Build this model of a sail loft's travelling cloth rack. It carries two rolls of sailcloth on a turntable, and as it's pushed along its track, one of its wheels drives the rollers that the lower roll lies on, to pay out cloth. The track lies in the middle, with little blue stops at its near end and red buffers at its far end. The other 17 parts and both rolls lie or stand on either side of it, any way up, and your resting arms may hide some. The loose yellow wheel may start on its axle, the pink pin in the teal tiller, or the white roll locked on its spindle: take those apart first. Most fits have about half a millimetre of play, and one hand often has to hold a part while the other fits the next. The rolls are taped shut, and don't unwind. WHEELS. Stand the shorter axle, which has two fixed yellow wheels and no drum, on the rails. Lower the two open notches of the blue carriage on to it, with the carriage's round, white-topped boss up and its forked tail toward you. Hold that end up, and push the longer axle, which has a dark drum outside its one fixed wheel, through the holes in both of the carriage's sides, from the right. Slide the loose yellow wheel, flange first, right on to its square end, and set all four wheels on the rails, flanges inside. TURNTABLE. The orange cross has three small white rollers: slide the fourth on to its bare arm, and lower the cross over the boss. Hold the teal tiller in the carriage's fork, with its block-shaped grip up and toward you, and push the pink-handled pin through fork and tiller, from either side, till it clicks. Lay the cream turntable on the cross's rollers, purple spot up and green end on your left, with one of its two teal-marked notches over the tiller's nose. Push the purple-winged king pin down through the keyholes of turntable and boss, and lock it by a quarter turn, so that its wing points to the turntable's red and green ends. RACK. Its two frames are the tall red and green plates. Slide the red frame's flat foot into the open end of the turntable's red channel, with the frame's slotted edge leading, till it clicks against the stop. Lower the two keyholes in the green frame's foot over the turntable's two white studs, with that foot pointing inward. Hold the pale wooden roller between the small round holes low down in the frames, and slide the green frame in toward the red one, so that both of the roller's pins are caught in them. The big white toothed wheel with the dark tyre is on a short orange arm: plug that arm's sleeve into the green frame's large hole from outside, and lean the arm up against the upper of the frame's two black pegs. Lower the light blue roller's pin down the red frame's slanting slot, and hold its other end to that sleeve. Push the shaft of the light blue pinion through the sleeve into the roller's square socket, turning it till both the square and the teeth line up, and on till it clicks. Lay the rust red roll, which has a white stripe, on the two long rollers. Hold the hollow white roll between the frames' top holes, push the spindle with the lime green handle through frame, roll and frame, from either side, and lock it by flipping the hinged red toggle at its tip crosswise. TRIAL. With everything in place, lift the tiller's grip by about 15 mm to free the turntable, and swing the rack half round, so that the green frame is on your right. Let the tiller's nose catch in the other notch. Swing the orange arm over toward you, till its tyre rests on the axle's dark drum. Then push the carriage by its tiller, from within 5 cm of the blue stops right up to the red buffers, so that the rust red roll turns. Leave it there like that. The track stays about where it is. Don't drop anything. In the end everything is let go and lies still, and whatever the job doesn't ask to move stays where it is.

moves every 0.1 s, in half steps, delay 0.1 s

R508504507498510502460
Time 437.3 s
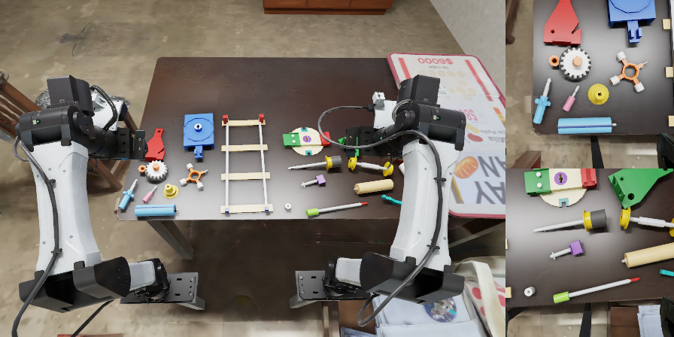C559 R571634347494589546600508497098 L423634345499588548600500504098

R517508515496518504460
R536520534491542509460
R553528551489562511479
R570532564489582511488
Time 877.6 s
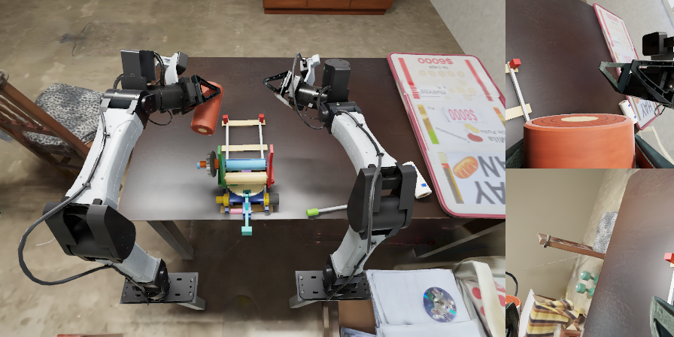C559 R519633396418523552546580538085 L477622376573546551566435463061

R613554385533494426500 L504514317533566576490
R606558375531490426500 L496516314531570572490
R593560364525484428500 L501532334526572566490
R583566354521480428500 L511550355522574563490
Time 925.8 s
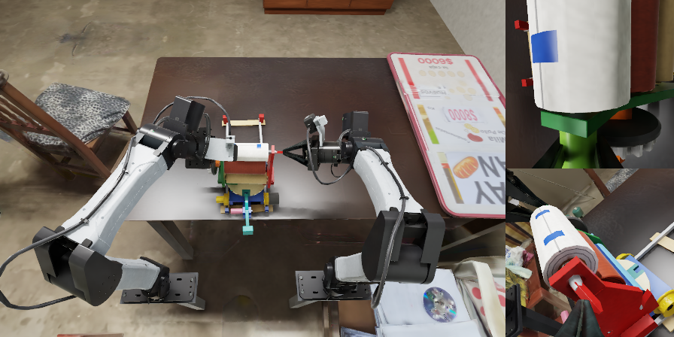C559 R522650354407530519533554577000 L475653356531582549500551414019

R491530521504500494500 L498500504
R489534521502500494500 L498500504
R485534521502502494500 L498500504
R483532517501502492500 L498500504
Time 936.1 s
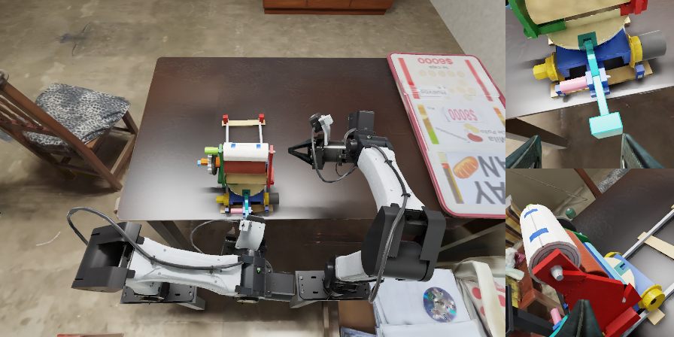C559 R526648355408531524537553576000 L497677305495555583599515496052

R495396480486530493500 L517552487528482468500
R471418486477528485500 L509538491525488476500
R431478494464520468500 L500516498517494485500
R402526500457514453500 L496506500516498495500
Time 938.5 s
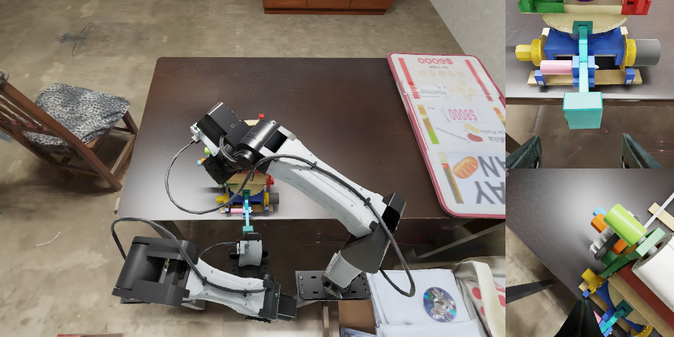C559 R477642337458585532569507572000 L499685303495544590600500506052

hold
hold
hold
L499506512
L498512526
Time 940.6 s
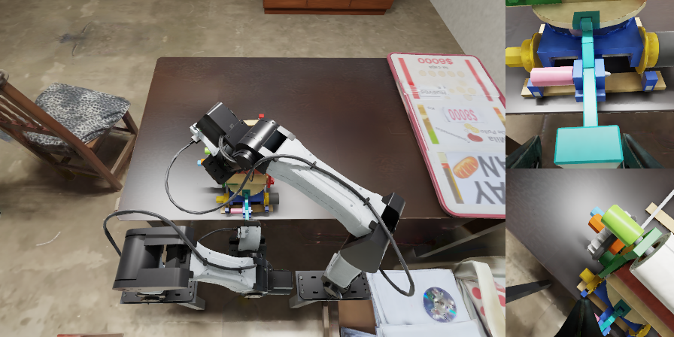C559 R477642337459585532569506572000 L497692313493546588600505505052

L512488507505498488500
L510492505503498492500
L508494503504500494500
L506496502
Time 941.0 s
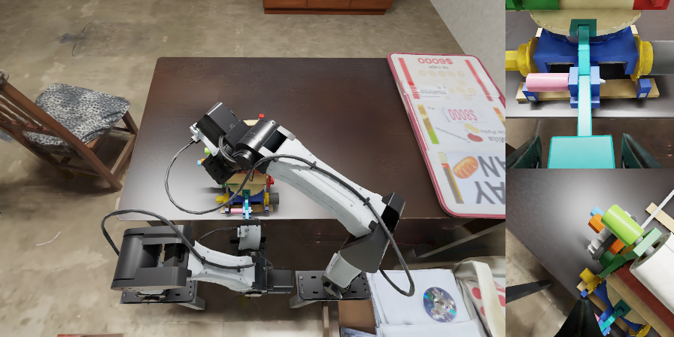C559 R477642337459585532569506572000 L498691314494545589600501506052

L504496500
hold
hold
hold
L500500500498500500460
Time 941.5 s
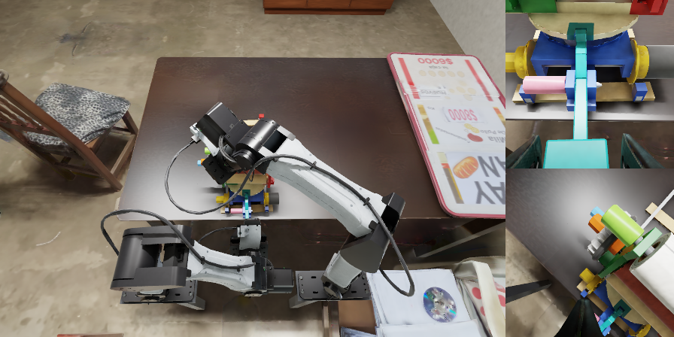C559 R477642337459585532569506572000 L499690314495544590600500506052

L500500500498500500460
L500500500498500500467
L500500500498500500472
L500500500500500500472
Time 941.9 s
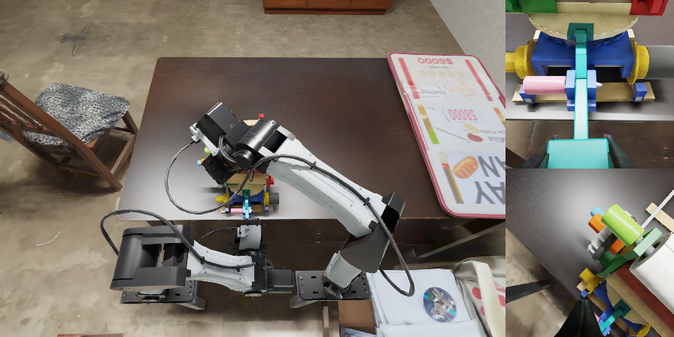C559 R477642337459585532569506572000 L499690314495544590600500506029

L500500500500500500472
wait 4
R501510508496500496500 L500498500494500500490
R501518514494500492500 L500496502490500499490
R501530518489500487500 L500494502486500499490
R505538518485500485500 L500494504482500499490
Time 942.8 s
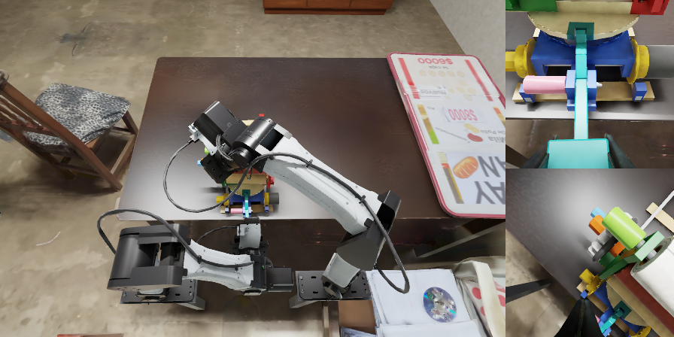C559 R476643339461587531569506572000 L499690315495548588600499506029

R509528509487500487500 L500496502488500501490
R510526505487498489500 L500496502488500501490
R510522501489498489500 L502496502488500503490
R508522503489498489500 L502496504488500501490
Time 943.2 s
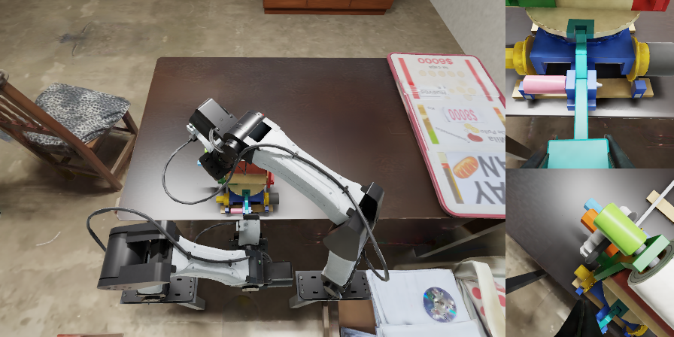C559 R476647341466590527570505571000 L499689315496553585600499506029

R508522503489498491500 L502496502490500503490
R510522501489498491500 L502496502488500501490
R510520501489498491500 L502496502488500501490
R508518503489498491500 L502494502486500501490
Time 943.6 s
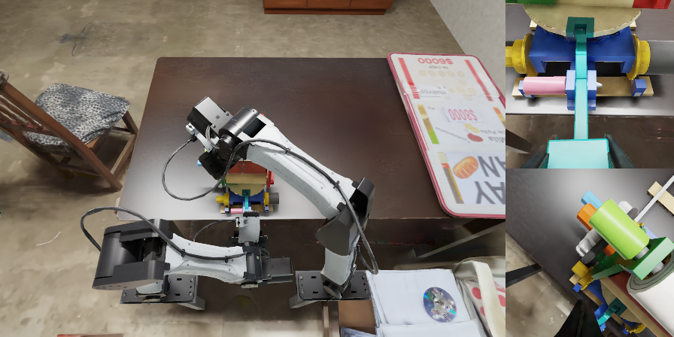C559 R477650343470592523571505571000 L499689315496557582600498506029

R508516501492498493500 L502494502484500501490
R510512497494498494500 L502492502482500501490
R512508495494498496500 L502494502486500503490
R510506495496498496500 L502496500490500503490
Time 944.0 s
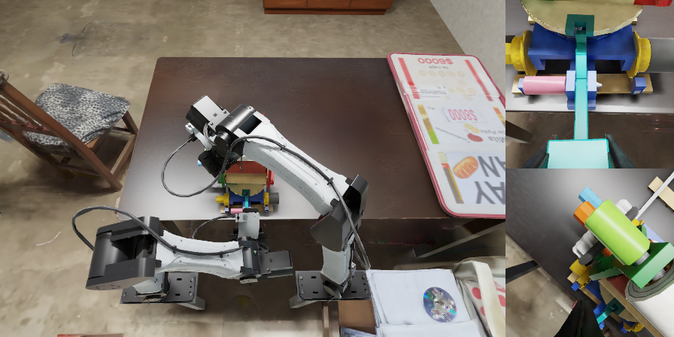C559 R477651343472593522571505571000 L499688316497562578600498506029

R510506495 L502498500494500502490
R508506495
R506506498
R506504498
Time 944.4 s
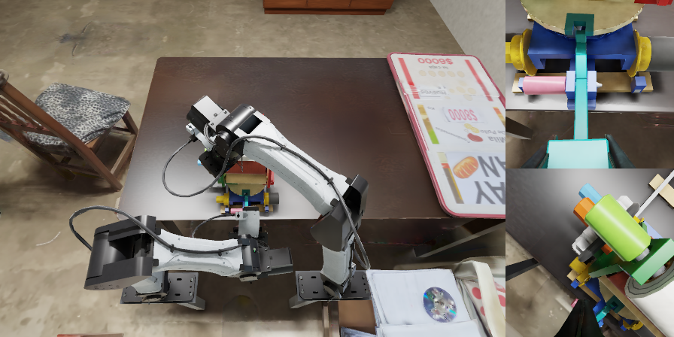C559 R477652343472594521570505571000 L499688316496563578600499506029

R504504498
hold
hold
hold
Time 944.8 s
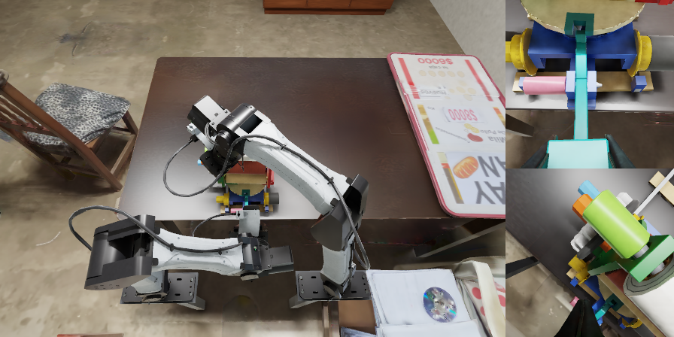C559 R478652343473594520570505571000 L499687316496564577600499506029

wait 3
R501500508
R501500518
R500500526
R498498530
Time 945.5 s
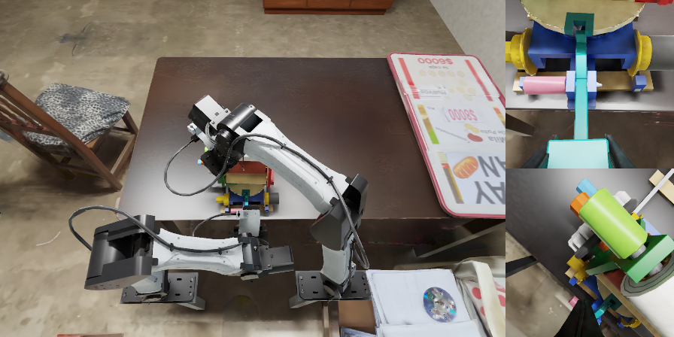C559 R478653345474595519571505571000 L499687316496564577600499506029

R494494528
R494492524504500504500
R492490525504500506500
R490490525506502508500
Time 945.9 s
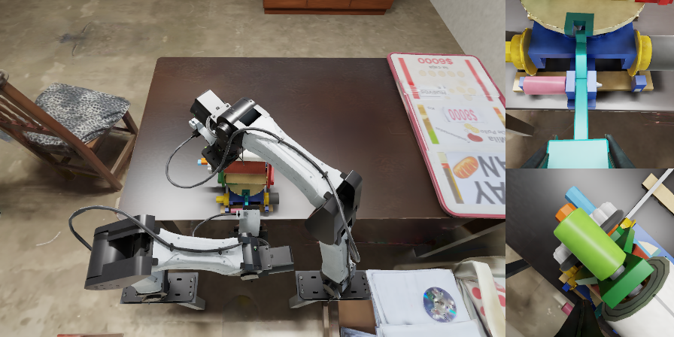C559 R479653348474595519571505570000 L499687316496564577600499506029

R486490533506504508500
R483490541506504508500
R479488547506506508500
R485488549506508508500
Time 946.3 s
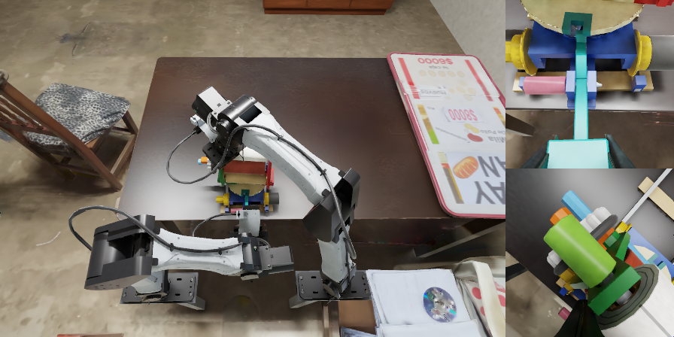C559 R478653352473594520572506569000 L499687316496564577600499506029

R491490547506508506500
R497490542504510504500
R499490542506510506500
R503492542506510506500
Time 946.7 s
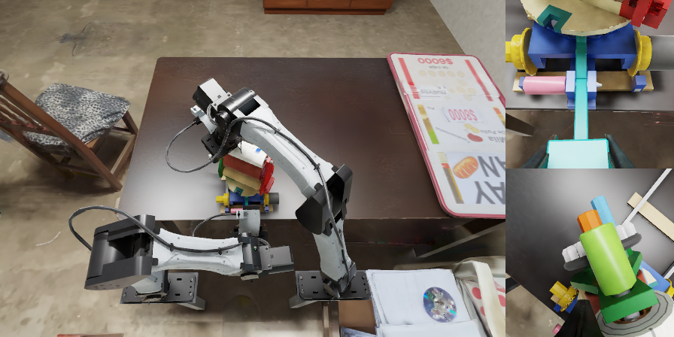C559 R477653358472593523575506566000 L499687316496564577600499506029

R507494540506512506500
R505492544506512506500
R503492548508512507500
R503490550510514507500
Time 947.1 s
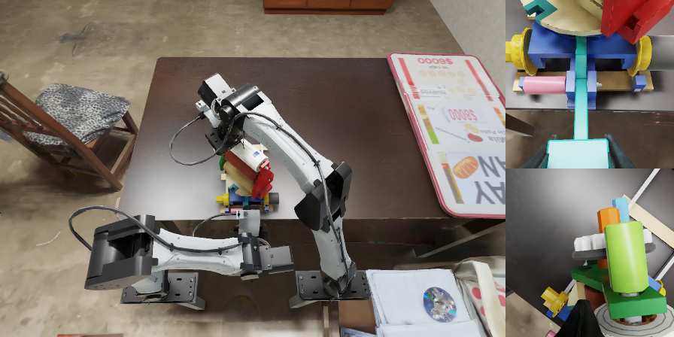C559 R480653363473593524577506563000 L499687316496564577600499506029

R507488548511514509500
R507488550513514509500
R509488552513514509500
R511490549510514507500
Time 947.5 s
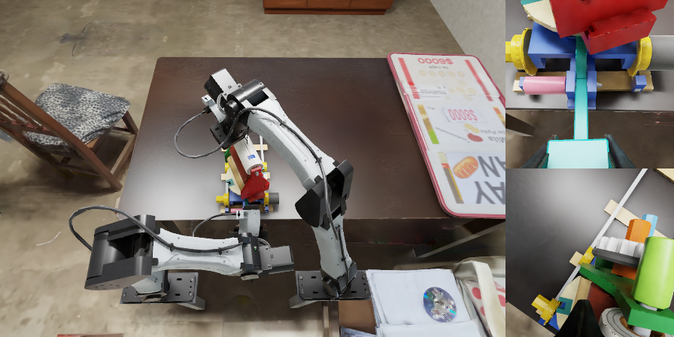C559 R483653367473592527580506560000 L499687316496564577600499506029

R515492545510514505500
R517494543508514505500
R517494539508514505500
R516494537506512506500
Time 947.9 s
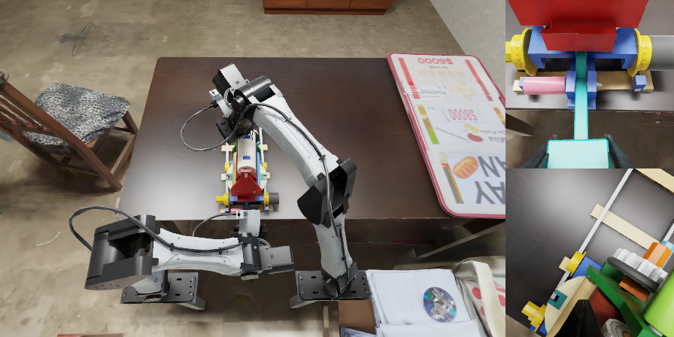C559 R487653371473592529582506556000 L499687316496564577600499506029

R514494531506510504500
R514494525504510504500
R514494523504508502500
R513494519504508502500
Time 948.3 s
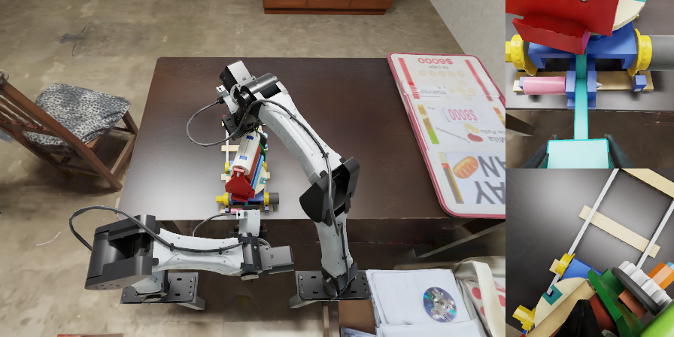C559 R490653374474592530584506553000 L499687316496564577600500506029

R515494517502508500500
R517494515502506500500
R519494513500506500500
R521496511500506498500
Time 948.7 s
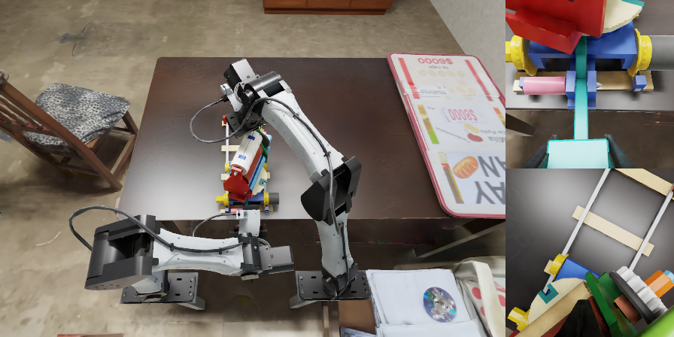C559 R493653375475592530586506551000 L499687316496564577600500506029

R520494507498506498500
R518494507
R518492507500504498500
R520494505500504498500
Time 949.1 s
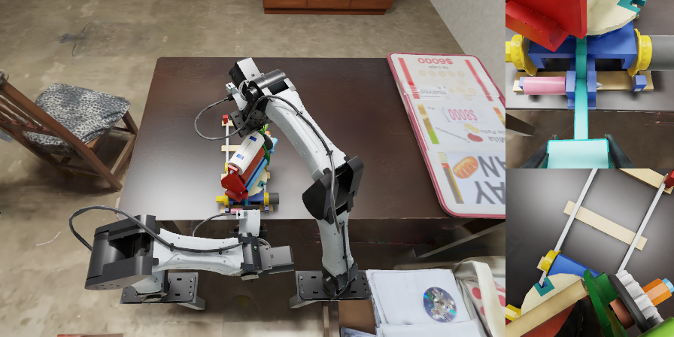C559 R496653376477593529587506549000 L499687316496564577600500506029

R520492503
R522492501500504500500
R516492499
R518492497
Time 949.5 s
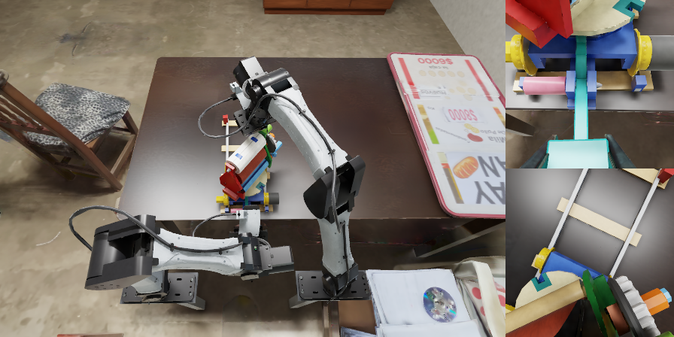C559 R499654377479593528588506547000 L499687316496564577600500506029

R518488493
R516484493
R516474495506502504500
R516466495510502505500
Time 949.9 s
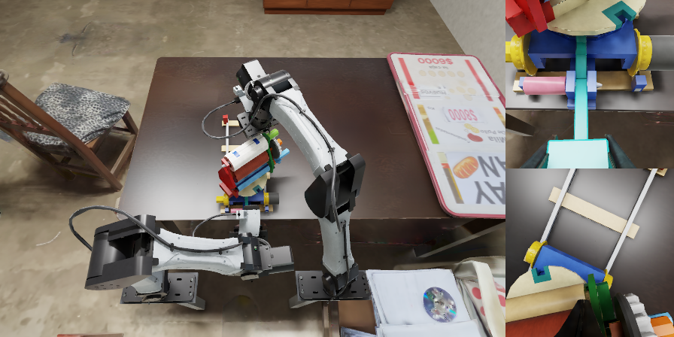C559 R501657376481595525589506546000 L499687316496564577600500506029

R512462495510502505500
R506462498512500505500
R500462502512500507500
R500466502512500507500
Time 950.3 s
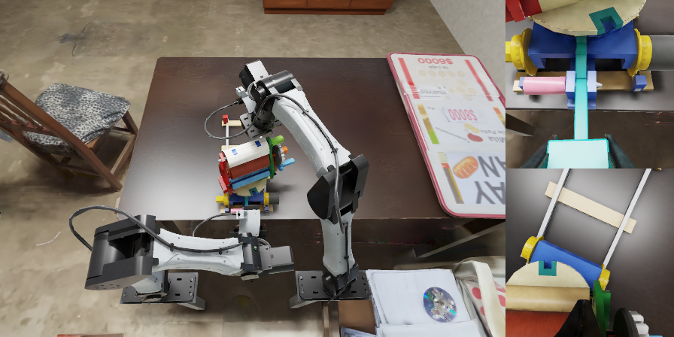C559 R503657375481595525589505546000 L499687316496564577600500506029

R500464502512500507500
R500464504512500507500
R498466506512500507500
R498478506508500505500
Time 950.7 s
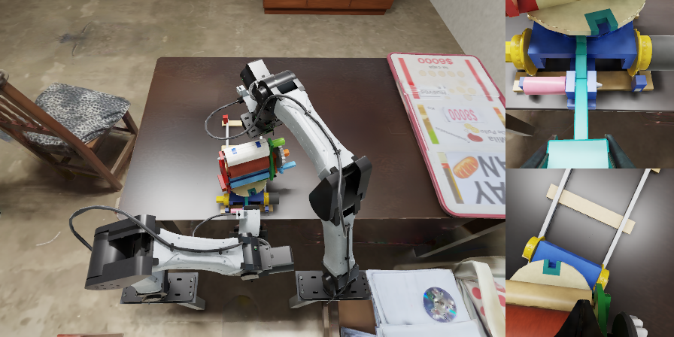C559 R503653375479594528589506546000 L499687316496564577600500506029

R498492504
R498504504
R498508502
R498508500
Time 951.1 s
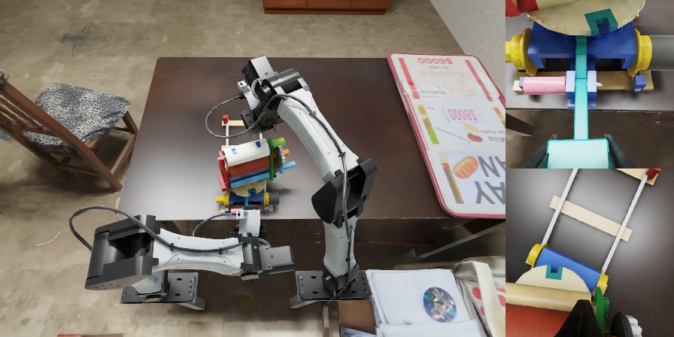C559 R503651375478593530589506546000 L499687316496564577600500506029

R498508500
R500508500
R500508500
R500506500
R500506502
R498504502
R498504502
R510502503498502498500 L500500500500500500514
R522502505 L500500500500500500511
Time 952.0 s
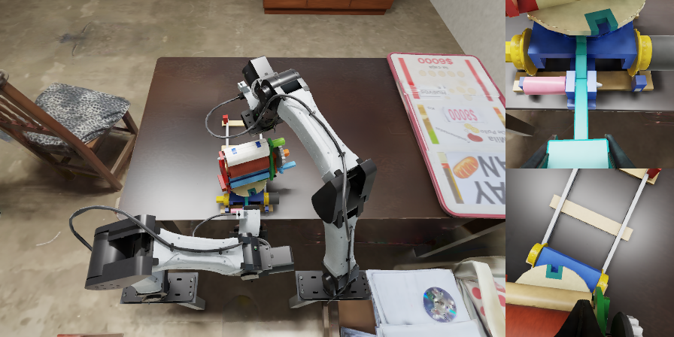C559 R503652375478593530589506546000 L499687316496564577600500506030

R534504504496504496500 L500500500500500500509
R540504501494504494500
R535506490492502495500 L498504498504500502500
R529506478492500495500 L500506496508500501500
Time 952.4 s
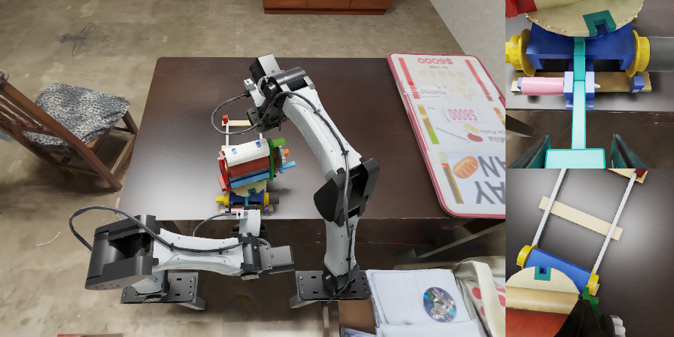C559 R508652378479593531590505543000 L499687316496564577600499506039

R520506465492498497500 L500508496512500501500
R515500455494498496500 L498510494514500501500
R513484455 L495510492516500501500
R510472461502498502500 L492512495516498501500
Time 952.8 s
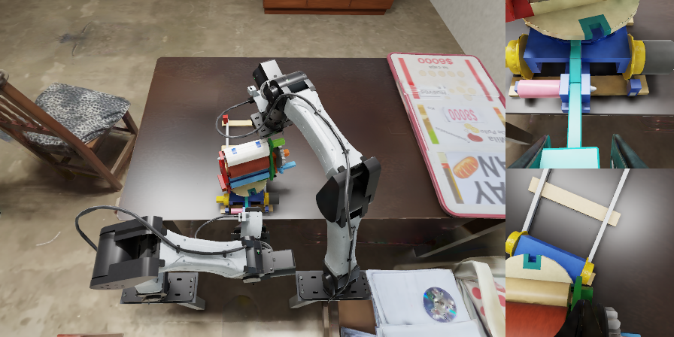C559 R511656374482595525590505543000 L500687316496559581600500505039

R510470471502500502500 L492514495516498501500
R511478477500500500500 L492516493516498501500
R510484475496500498500 L492518493516498501500
R512486471 L491520491514500499500
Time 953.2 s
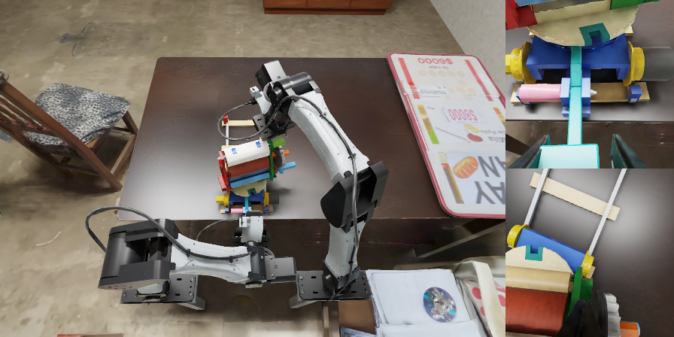C559 R512654372482595526590505543000 L500688316495551586600501506039

R514486469 L491520491514500499500
R518486467 L491518491512500499500
R520486465 L492514493510498499500
R520486465 L490512493
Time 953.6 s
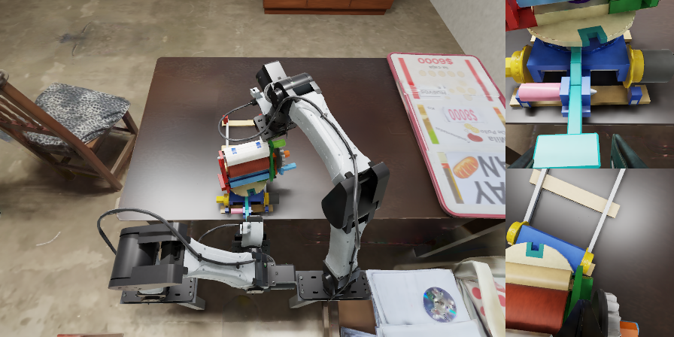C559 R513654371482595525590505543000 L500689315495544589600500506039

R516486469 L490512493
R514486473 L490510493
R512488475 L490512493
R514488475 L490510493
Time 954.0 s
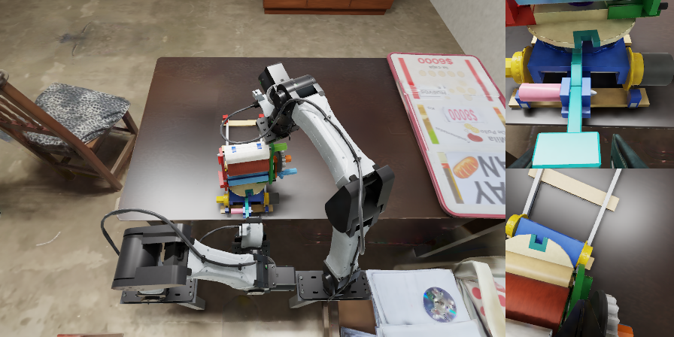C559 R514654369482595525590506543000 L500689315495543590600498506039

R512488475500498500500 L490510497
R512486475 L492506501
R511484477 L494504500
R509482479 L496502500
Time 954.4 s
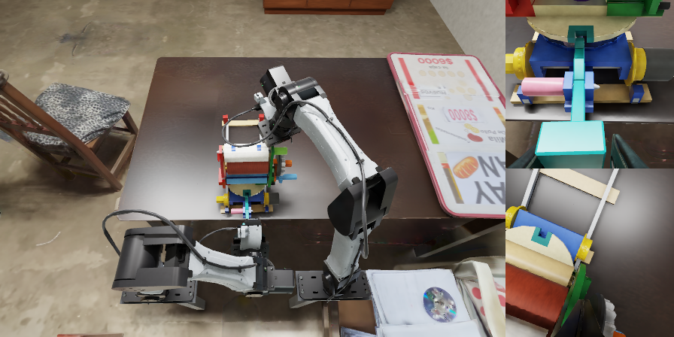C559 R515655366483596523590505544000 L499690314495543590600499506039

R505482482502498502500 L496502500
R505484480 L496502500
R505484480
R505484478
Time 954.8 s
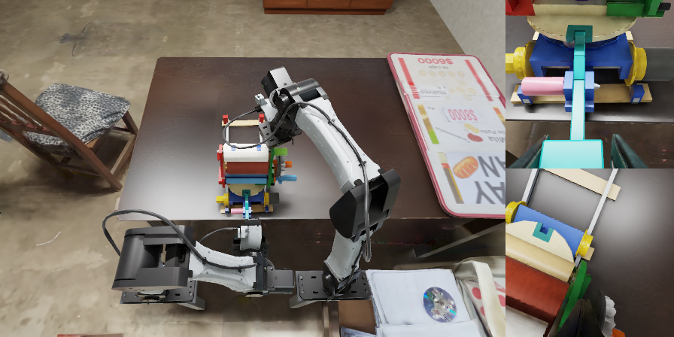C559 R516655365483596523590506544000 L499690314495543590600499506039

R503482480
R503482482504496502500
R501482486
R499482488
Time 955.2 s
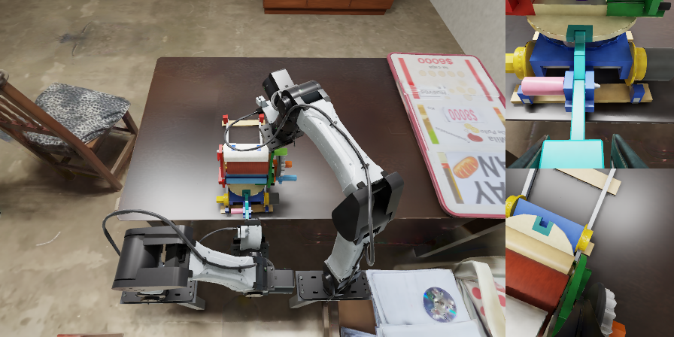C559 R516655363483596523589506544000 L499690314495543590600499506039

R499482490
R499482490
R499484490
R499490492
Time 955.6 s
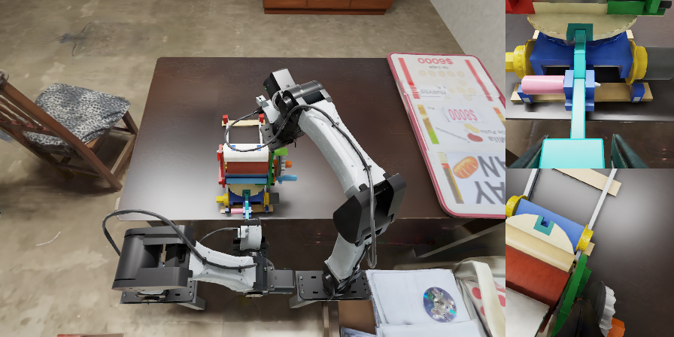C559 R517653363482595524589506545000 L499690314495544590600499506039

R500498496
R500504498
R500506498
R500506498
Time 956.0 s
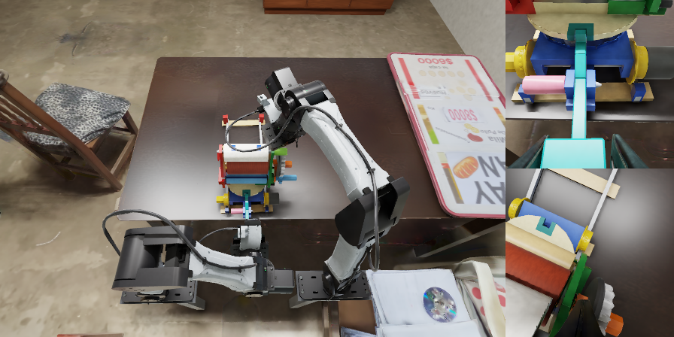C559 R517652363481595525589506545000 L499690314495544590600500506039

R500506498
R500504498
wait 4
R499502512
R500500524500502500500
R498494534
R498490538498504500500
R506478528496506502500
R515470515494510502500
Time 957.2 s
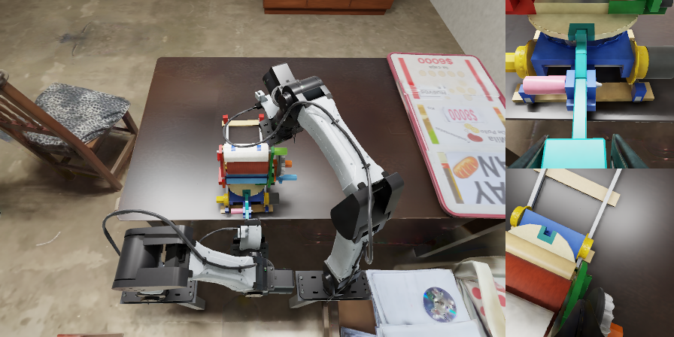C559 R515650367480595526589506545000 L499690314495544590600500506039

R531472508489522513500
R539478508483534523500
R549490511474550536500
R551490513471560546500
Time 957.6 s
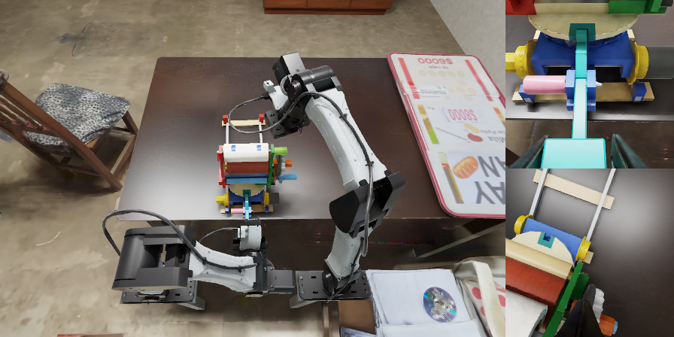C559 R521646368475594524593516534000 L499690314495544590600500506039

R549484517469566554500
R547480517468570560500
R545474515468570564500
R545470513466570568500
